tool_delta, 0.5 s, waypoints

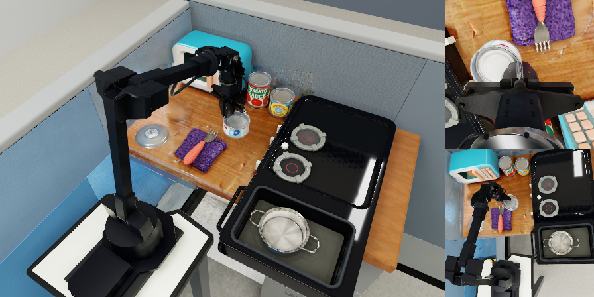R 12 547 606, 0 100 0, -73 1 68, 6. Camera 656, 0 75 66, 100 0 0

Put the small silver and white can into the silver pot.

R581310496499499556494
